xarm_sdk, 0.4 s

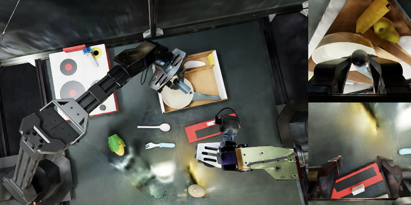R -24 -105 93, -14 6 -99, 35 94 1, 59. L 233 -55 41, -36 -34 -87, 67 -75 1, 24. Camera 131 54 767, 7 -2 -100, -19 -98 0
right.set_servo_cartesian([-24.4, -105.3, 92.9, 179.4, -8.7, 159.7])
right.set_gripper_position(786)
left.set_servo_cartesian([233.1, -55.1, 40.6, 179.2, 29.6, 41.4])
left.set_gripper_position(315)

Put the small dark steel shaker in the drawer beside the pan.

right.set_servo_cartesian([-27.0, -106.0, 92.0, 172.9, -5.7, 206.7])
right.set_gripper_position(794)
left.set_servo_cartesian([231.0, -53.5, 31.1, 179.7, 29.9, 41.7])
left.set_gripper_position(486)
